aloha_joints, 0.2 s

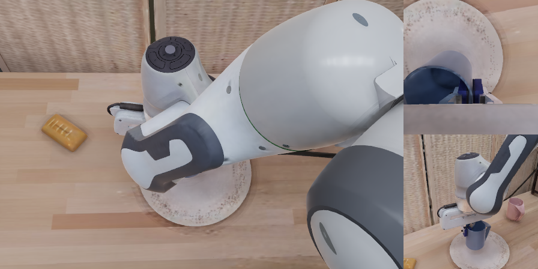R joints 33 6 1 -150 -1 155 87, 355 247 130, 0 0 -100, 14 99 0, 5. Camera 1 249 898, 44 -8 -89, -4 -100 7
[0.580, 0.101, 0.018, -2.616, -0.010, 2.712, 1.515, 0.06]

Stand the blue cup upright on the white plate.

[0.573, 0.104, 0.011, -2.646, -0.009, 2.744, 1.501, 0.00]
